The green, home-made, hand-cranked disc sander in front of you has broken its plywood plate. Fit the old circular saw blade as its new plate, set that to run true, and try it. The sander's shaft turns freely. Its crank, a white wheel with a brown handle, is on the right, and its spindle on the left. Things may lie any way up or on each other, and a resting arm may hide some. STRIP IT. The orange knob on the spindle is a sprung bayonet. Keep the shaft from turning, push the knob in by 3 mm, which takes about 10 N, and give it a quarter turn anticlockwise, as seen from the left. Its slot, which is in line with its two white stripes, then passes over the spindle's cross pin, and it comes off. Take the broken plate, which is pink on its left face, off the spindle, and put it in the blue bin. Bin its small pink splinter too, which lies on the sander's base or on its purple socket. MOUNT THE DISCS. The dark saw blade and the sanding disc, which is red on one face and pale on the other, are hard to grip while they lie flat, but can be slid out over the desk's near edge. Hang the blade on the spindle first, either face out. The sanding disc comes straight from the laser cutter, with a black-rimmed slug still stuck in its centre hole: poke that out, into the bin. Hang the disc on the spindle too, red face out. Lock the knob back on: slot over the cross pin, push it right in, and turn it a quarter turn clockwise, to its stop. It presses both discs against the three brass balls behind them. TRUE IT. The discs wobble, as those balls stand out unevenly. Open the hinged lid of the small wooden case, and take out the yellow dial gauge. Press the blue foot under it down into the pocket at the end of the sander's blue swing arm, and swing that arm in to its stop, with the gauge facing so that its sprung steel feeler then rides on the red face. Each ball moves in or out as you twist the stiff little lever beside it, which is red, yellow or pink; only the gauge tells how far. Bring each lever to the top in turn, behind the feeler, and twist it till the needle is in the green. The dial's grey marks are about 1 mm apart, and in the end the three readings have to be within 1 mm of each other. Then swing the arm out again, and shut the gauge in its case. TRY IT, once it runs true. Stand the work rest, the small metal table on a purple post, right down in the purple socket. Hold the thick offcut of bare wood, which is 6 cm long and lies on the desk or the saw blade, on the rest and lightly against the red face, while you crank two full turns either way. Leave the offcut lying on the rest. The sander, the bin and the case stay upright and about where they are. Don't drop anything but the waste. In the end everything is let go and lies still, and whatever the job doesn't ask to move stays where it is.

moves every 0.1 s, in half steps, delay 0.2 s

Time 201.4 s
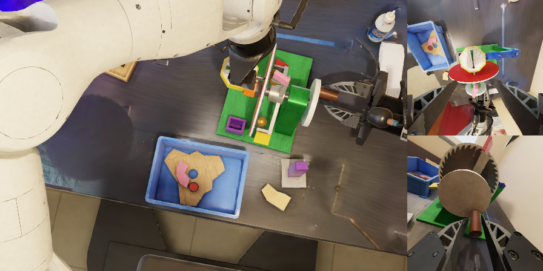C576 R560738330415532543523450583030e607682232 L525703331521598499531495595081e455604288

L502498504482408500500
L500498502480406500500
L498500502480404500500
L496500502478398500500
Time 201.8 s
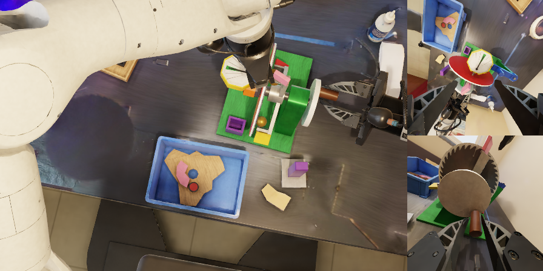C576 R560738330415532543523450583030e607682232 L524702331520598500472506596081e454605289

L492500505476386504500e583456443
L491498509475374507500e596458434
L489496511475362509500e590466438
L487496511471352509500e571476450
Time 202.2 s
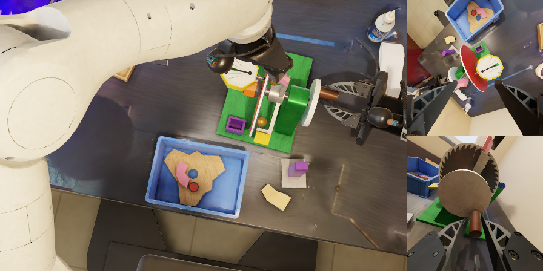C576 R560738330415532543523450583030e607682232 L526703330523597497431518570081e458602286

L485496508467342507500e549484465
L484496500462334506500e526490479
L483498490456330507500e507494491
L482500478452332505500
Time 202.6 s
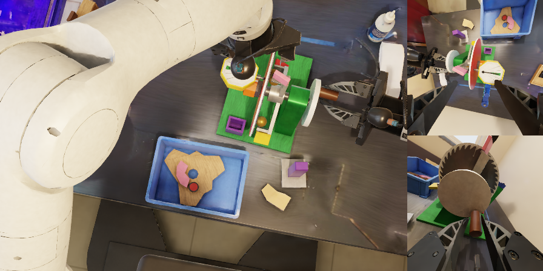C576 R560738330415532543523450583030e607682232 L526703333524597502403523507081e467599280

L487502469452342501500
L491500473458362500500
L496498482468386499500e471504515
L501498492476402498500e464506520
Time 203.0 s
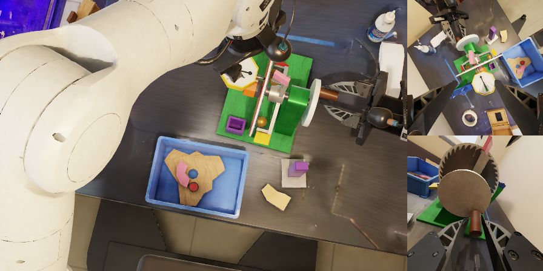C576 R560738330415532543523450583030e607682232 L524703333521598501446513417081e467598279

L503500492476406496500
L503500494480422498500
L502500496486438499500
L484516502498458504500e494496499
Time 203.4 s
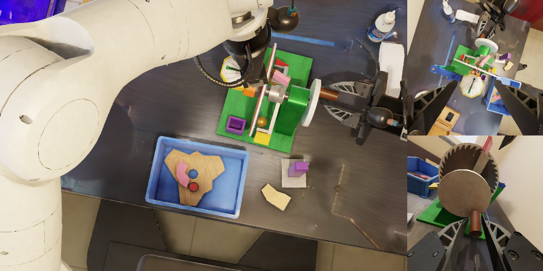C576 R560738330415532543523450583030e607682232 L524702332521598500519496402081e463599281

L465532510509474509500e499494494
L478522502505488506500
L488524499502494504500
L494530501504496502500
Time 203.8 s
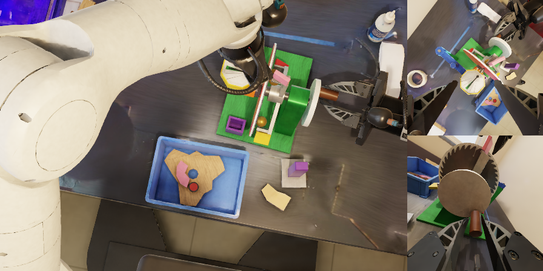C576 R560738330415532543523450583030e607682232 L520706333517598506547497412081e463598281

L492534497500496502500
L496528496
L500524498
L502520496
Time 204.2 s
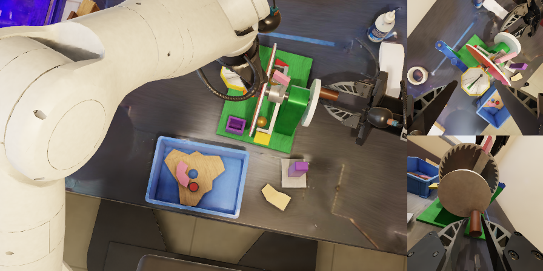C576 R560738330415532543523450583030e607682232 L519712334515598509550500413081e465599282

L502518498
L502514498
L500512498
L502510498
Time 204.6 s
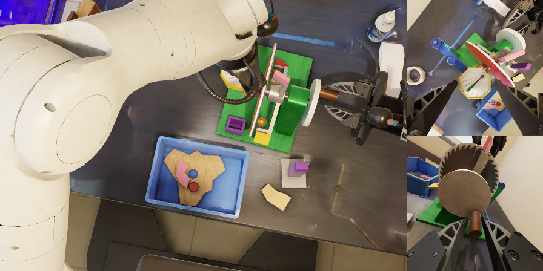C576 R560738330415532543523450583030e607682232 L518715334515598508550500413081e465601283

L502512498
L502512498
L500506498
hold
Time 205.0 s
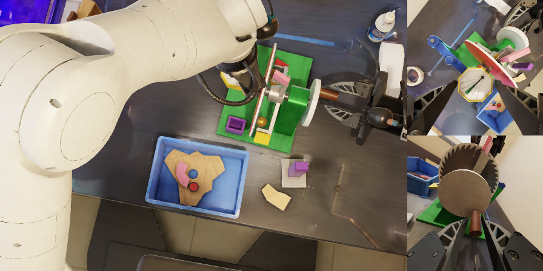C576 R560738330415532543523450583030e607682232 L519717334515598508550500413081e466602284

hold
hold
L502500500500500498460
L502502500500500498460
L500502500500500500460
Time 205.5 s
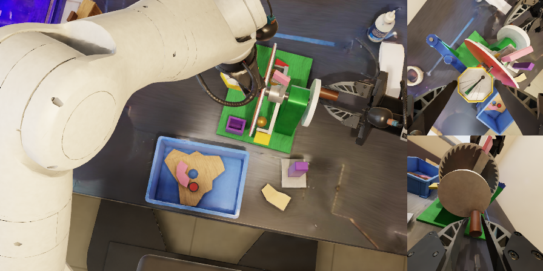C576 R560738330415532543523450583030e607682232 L519718334515598508550500413074e466602284

L500500500502500500460
L492500503500508500460
L484500506500516500460
L471500511500524500490
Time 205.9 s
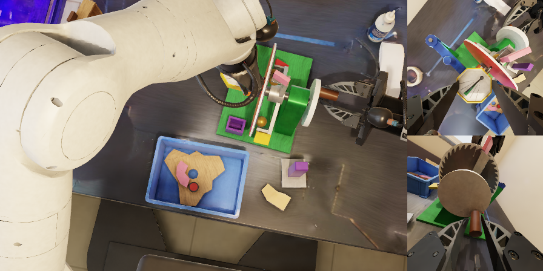C576 R560738330415532543523450583030e607682232 L519718334516598508549499413066e465602284

L463500516500532500490
L460500520500534500490
L462500522500534500490
L464500526500534500490e470516519
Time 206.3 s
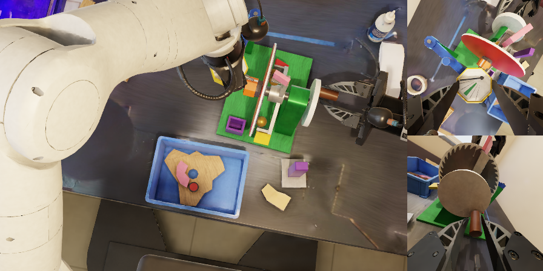C576 R560738330415532543523450583030e607682232 L513718336517598505529500404066e461603286

L467502528500534500490e470518519
L471502527500532498490
L471500531500532500490
L471500533500534500490
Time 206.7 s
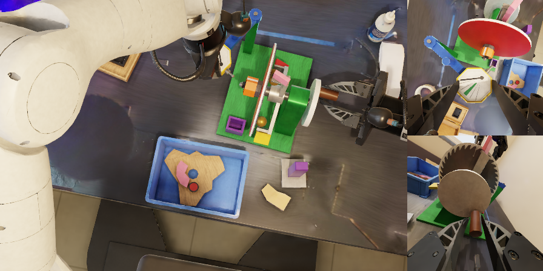C576 R560738330415532543523450583030e607682232 L507718340517598501505500400066e457605289

L473502535500534500490
L478502536500534500490
L480502538500534500490
L482500540500534500490e491540525
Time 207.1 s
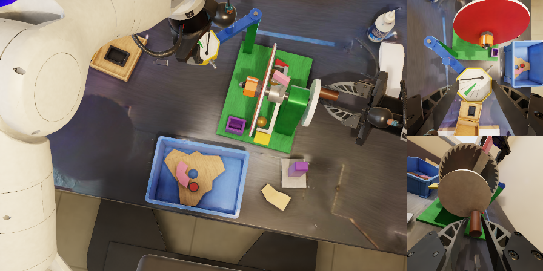C576 R560738330415532543523450583030e607682232 L501718347517598495476499403066e456610293

L484502540500534500490e493544525
L488502541500532498490
L492502539500530500490
L496502524502518500490
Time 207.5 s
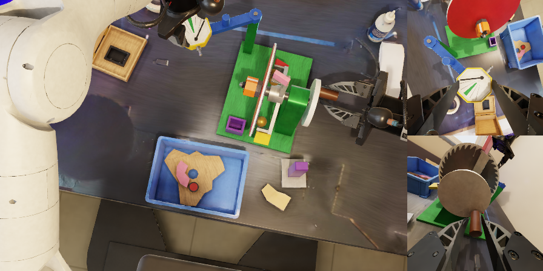C576 R560738330415532543523450583030e607682232 L497718353515598491454499411066e455617297

L498502520502516500490
L498500520500518500490
L500502520500516500490
L500502518500512500490
